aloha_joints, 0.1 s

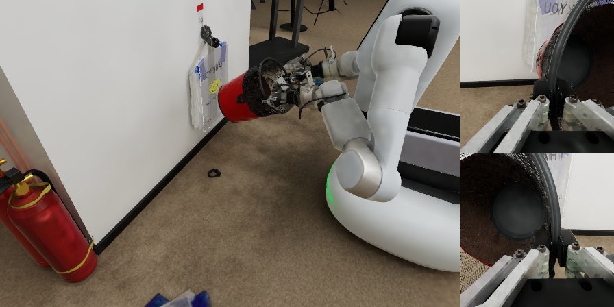R joints -61 47 -19 134 42 -15 57, 420 -100 424, 91 13 -38, 12 -99 -6, 8. L joints 63 -44 16 -135 -43 13 -57, 418 118 423, 92 -11 -38, -9 -99 6, 7. Camera 8 1025 983, 39 -65 -65, -86 -51 0
[1.100, -0.770, 0.274, -2.356, -0.757, 0.221, -0.999, 0.07, -1.060, 0.817, -0.324, 2.337, 0.735, -0.260, 0.987, 0.08]

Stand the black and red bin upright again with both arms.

[1.061, -0.800, 0.233, -2.333, -0.880, 0.314, -1.013, 0.00, -1.025, 0.849, -0.282, 2.312, 0.855, -0.338, 0.995, 0.00]
